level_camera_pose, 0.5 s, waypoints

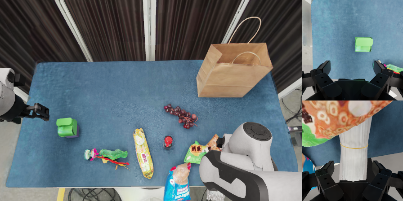R 236 812 14, -7 94 -33, 98 0 -20, 75. L -403 617 193, 0 100 0, 99 0 11, 85. Camera 857, -2 92 38, 100 2 0
R559703254493594467598500480075 L399654298500600500599500511085

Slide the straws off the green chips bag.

R559707254493594466598500480075
